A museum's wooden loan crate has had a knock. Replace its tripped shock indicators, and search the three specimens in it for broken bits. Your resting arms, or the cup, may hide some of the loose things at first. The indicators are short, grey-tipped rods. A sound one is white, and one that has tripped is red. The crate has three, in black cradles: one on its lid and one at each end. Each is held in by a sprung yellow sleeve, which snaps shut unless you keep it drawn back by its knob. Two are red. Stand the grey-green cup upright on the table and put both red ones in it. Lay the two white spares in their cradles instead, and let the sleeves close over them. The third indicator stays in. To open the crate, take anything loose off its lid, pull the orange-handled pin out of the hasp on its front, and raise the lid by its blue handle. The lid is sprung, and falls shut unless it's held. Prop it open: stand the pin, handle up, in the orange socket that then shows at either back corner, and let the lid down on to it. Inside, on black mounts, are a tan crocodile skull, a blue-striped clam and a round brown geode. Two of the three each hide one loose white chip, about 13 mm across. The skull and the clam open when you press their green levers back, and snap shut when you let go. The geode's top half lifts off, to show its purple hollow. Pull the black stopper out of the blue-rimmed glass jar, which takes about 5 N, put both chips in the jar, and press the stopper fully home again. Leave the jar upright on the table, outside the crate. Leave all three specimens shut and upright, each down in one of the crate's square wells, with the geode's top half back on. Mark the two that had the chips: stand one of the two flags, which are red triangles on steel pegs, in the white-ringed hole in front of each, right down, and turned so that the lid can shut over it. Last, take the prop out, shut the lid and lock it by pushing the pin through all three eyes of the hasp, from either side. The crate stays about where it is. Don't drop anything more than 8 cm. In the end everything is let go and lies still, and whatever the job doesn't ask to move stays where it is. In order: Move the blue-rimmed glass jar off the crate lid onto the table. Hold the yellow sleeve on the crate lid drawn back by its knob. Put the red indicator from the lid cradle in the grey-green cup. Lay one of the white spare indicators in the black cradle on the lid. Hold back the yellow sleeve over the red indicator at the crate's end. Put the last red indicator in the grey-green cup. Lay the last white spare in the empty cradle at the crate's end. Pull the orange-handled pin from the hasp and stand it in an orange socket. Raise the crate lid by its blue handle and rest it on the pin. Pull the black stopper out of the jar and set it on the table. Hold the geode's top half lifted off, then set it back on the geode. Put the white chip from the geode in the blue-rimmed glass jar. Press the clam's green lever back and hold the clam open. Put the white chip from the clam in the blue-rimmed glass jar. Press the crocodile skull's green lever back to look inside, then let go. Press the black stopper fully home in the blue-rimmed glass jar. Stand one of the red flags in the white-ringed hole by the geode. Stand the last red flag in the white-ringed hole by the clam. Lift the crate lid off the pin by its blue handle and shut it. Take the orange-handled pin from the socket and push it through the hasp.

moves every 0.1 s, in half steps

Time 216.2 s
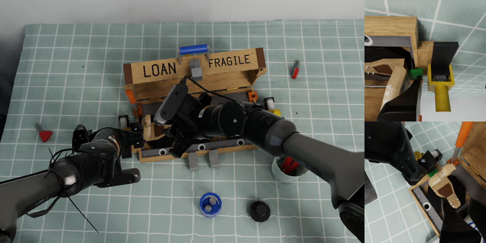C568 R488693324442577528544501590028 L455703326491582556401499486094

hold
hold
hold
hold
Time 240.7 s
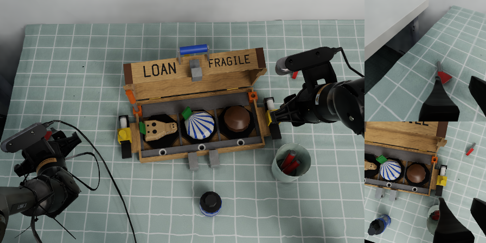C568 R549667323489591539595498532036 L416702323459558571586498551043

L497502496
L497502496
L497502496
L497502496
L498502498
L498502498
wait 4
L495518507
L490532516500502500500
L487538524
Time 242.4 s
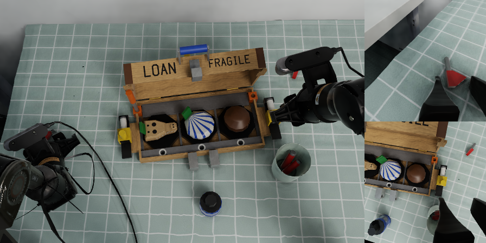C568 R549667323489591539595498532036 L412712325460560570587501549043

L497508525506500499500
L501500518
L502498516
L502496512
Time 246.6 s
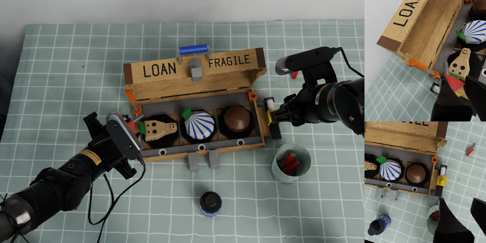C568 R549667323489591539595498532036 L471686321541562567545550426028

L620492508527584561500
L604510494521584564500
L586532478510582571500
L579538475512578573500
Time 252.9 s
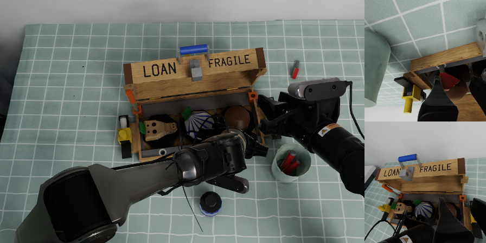C568 R538663326461550577592529527036 L523700321517588545405503530045

R576560540502542498500 L468456484493478491500
R552526525503526495500 L478476489495484493500
R520506513502510498500 L487492494498492498500
R507506507 L491498495
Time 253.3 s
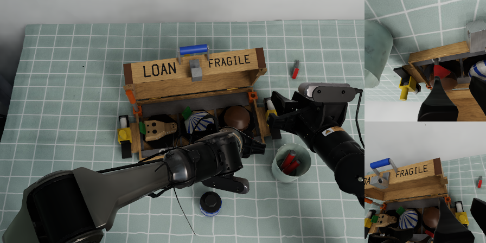C568 R545667329472549583595528516036 L521696320517588544403506524045

R505506505 L492496497
R505506505 L494496497
R505506505 L494496497
R505506505 L495496497
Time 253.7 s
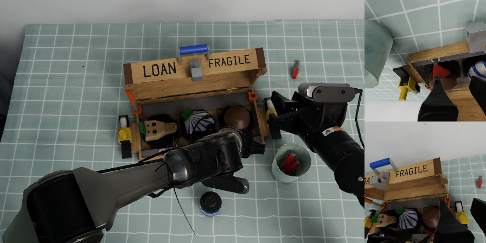C568 R545667329472549583595528516036 L521697320516588544403506523045

R505506505 L495496497
R505506505 L494496497
R505506505 L494496497
R505504503 L495496497
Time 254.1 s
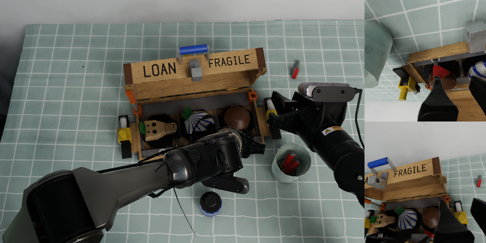C568 R545668330473550582595527515036 L521697320516588544403506523045

L494496497
L494496497
L495496497
L495496497
L484492502502496500500
L456482516506490501500
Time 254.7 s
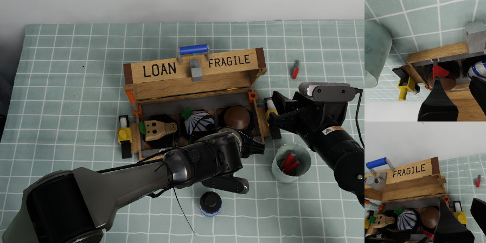C568 R546668330473550582595527514036 L520697320516588544403506522045

L414466534515480504500
L372448552525474507500
L341436559533468507500
L318430558537466507500
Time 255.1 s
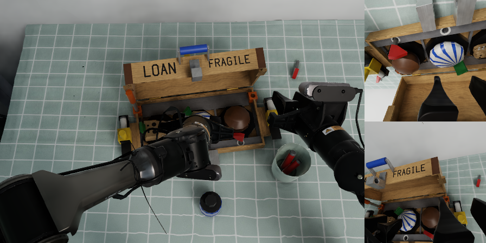C568 R546668330473550582595527514036 L500689327506582557400501509045

L311430547541466506500
L317432532541470504500
L333440519539474503500
L358448508535478501500
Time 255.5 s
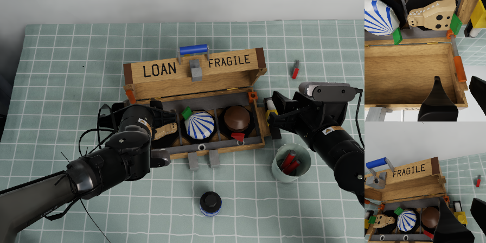C568 R546668330473550582595527514036 L470679333493569572400498492045

L391460499528484500500
L429472496520492501500
L461484497512496500500
L484490498506498501500
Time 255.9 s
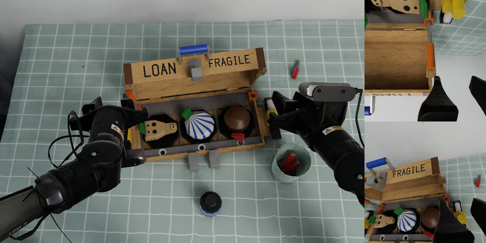C568 R546668330473550582595527514036 L459675333489561578401499486045

L492494499
L494496499
L494496499
L494496499
L494496499
L494496499
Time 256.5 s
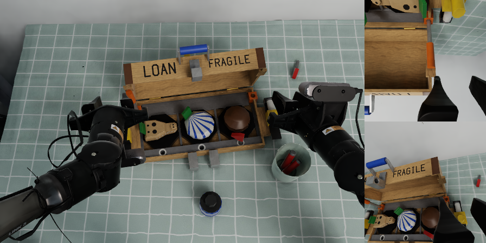C568 R546668330473550582595527514036 L459675333489561578401499486045

L494496497
L496496499
L498498498
hold
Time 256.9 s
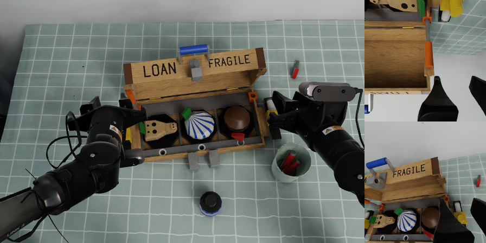C568 R546668330473550582595527514036 L458674333488560579401499486045

R503500508500502500500
R508506527500508498500
R520514554497516496500
R533528578495526495500
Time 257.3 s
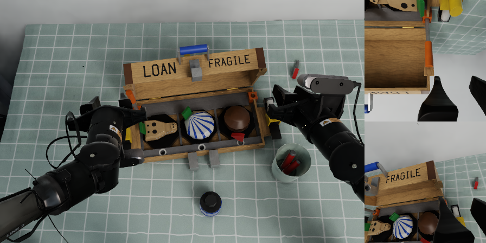C568 R547670336478551583596526509036 L458674333488560579401499486045

R548544596493536491500
R563564602490542485500
R574582597487546482500
R582596581483546478500
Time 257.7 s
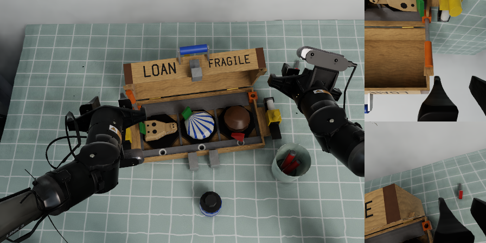C568 R557682353502558582597518485036 L458674333488560579401499486045

R582602563481542476500
R577598544481538476500
R564584525483530480500
R542554512488520486500
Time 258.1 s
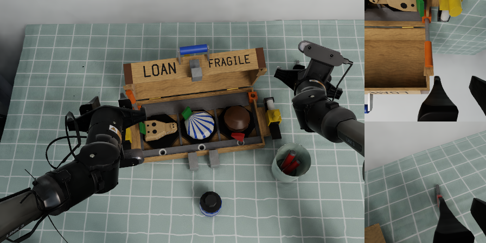C568 R569698360526564572593503464036 L458674333488560579401499486045

R521524505493510493500
R506506501
R502500500
hold
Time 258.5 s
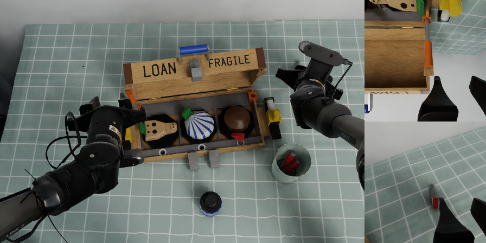C568 R571700360530565570592500461036 L458674333488560579401499486045

hold
R491512505500496500500
R479526511500490500500
R470538518500486500500
R463544521502484500500
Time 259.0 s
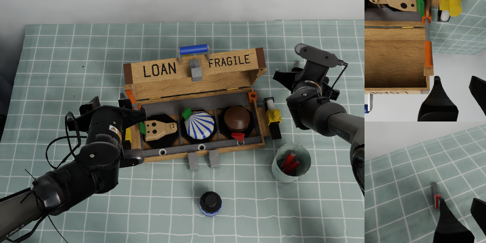C568 R570705362529565570593498463036 L458674333488560579401499486045

R471538522502486502500
R479532521500490502500
R487526520500494502500
R491524519
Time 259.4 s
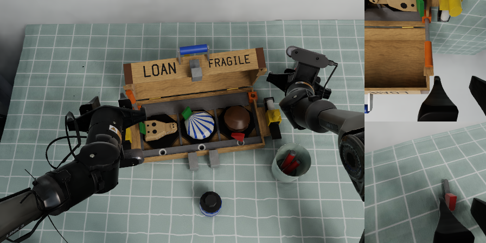C568 R567711365526565571595498467036 L458674333488560579401499486045

R494520515
R497516510
R497508506
R494504503
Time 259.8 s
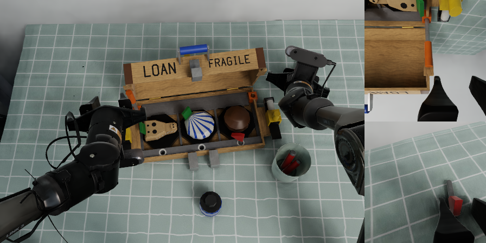C568 R568713367526565571595498468036 L458674333488560579401499486045

R494502501
R494502499
R494502499
R494502499
R494502499
R494502499
R494502499
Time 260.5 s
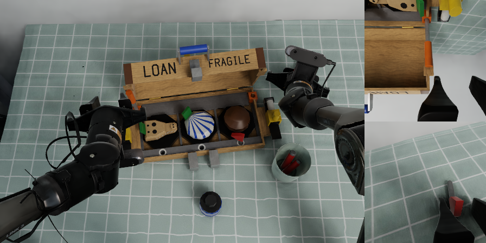C568 R567713367525565572595499468036 L458674333488560579401499486045

R496502499
R496502499
R498502498
R498502498
R498502498
R498502498
R498502498
R498502498
hold
R498502498
R498502498500498500464
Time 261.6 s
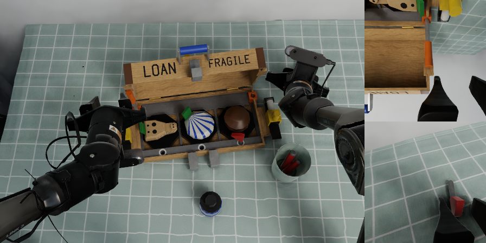C568 R567713367525565572595499468029 L458674333488560579401499486045

R498502498500500500464
R498502498500500500479
R499502496498500500492
R500502498500500500492
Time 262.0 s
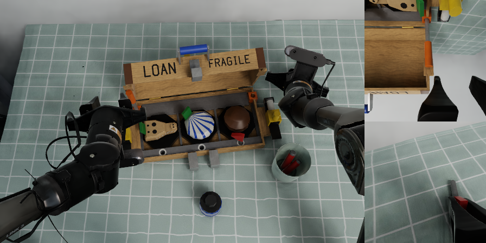C568 R567713367524565572595499469009 L458674333488560579401499486045

R499502496500500500492
R499502496
R499502496
R499474496
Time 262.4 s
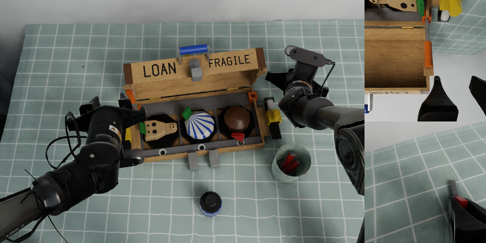C568 R567713368524565572595500469009 L458674333488560579401499486045

R499446496
R496424458502498500492
R493414422
R482406398510496515492
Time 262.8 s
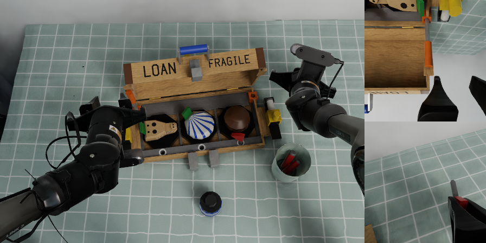C568 R567701360523565573595501469009 L458674333488560579401499486045

R472400389516496528492
R462410414515500552492
R449428440514504569492
R435450455503504578492
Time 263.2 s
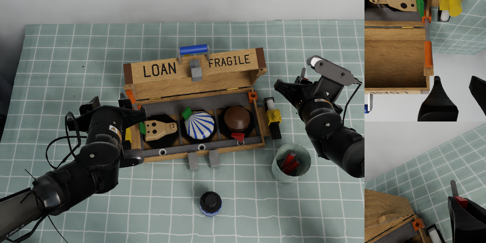C568 R560687347505562578590531469009 L458674333488560579401499486045

R429466457495506579492
R412478452480496577492
R398488446470488575492
R393498444461486570492
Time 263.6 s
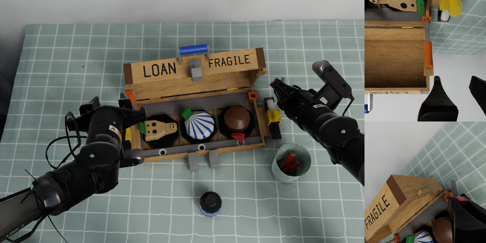C568 R546684339476567570569562464009 L458674333488560579401499486045

R396502448453492567492
R396500450444498562492
R396500448436500559492
R403510429420504551492
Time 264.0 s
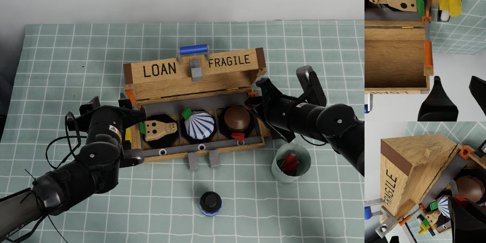C568 R529684332451573548545568442009 L458674333488560579401499486045

R411518411409506545492
R428520401400510534492
R440520399396512523492
R447520425405514511492
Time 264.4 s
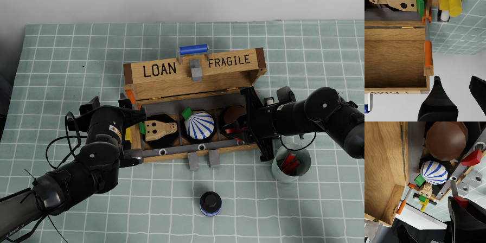C568 R518687318439578510529534411009 L458674333488560579401499486045

R450524448415516500492
R438534486437514499492
R423542513454514502492
R441540514476506503492
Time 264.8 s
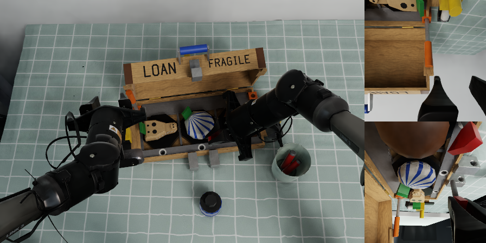C568 R509694316439578487522501402009 L458674333488560579401499486045

R464532505491502505492
R482514499
R488504500
R496500503500502502492
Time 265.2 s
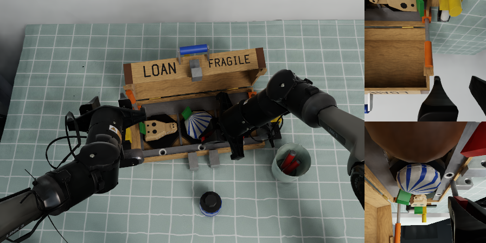C568 R507697317438578486521499402009 L458674333488560579401499486045

R503502504498504502492
R503502504
hold
hold
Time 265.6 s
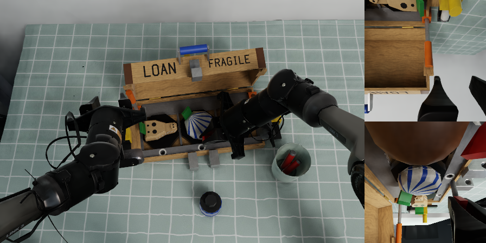C568 R507697317438577486521499402009 L458674333488560579401499486045

R496500499
R496500499
hold
hold
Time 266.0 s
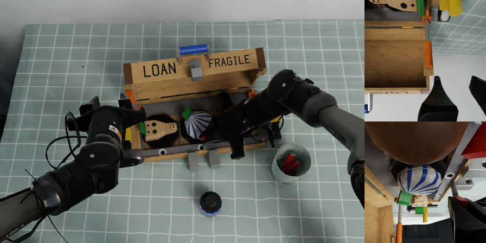C568 R507697317438577486520499402009 L458674333488560579401499486045

hold
R495506497500502500492
R494512497
R494514499502502498492
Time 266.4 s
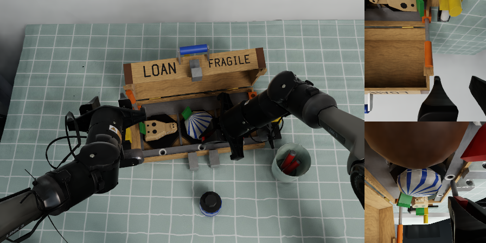C568 R507698317438577487519498402009 L458674333488560579401499486045

R492512499
R492508497
R494504497
R498500498
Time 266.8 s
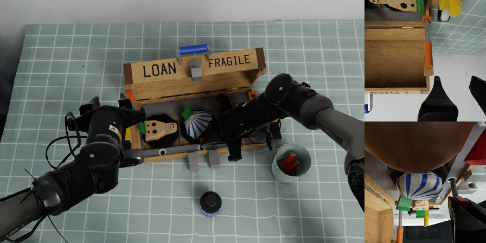C568 R506699317438578488518499402009 L458674333488560579401499486045

R500500500502498500492
hold
hold
hold
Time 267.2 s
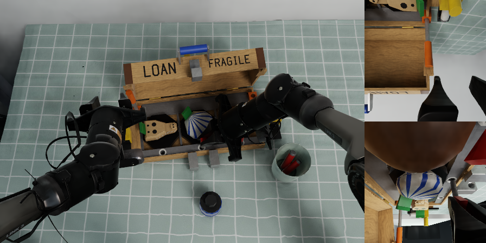C568 R506699317438578488519499402009 L458674333488560579401499486045

hold
R498506498
R495512497502500498492
R495516497
R496518499
R498516498
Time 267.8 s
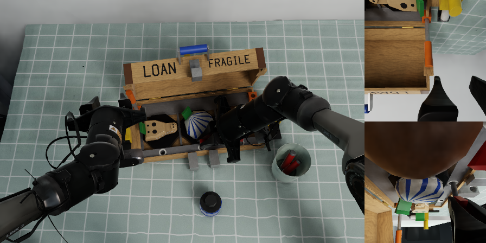C568 R506701317439578488519500402009 L458674333488560579401499486045

R500514498
R500508498
R500504498
R500500500
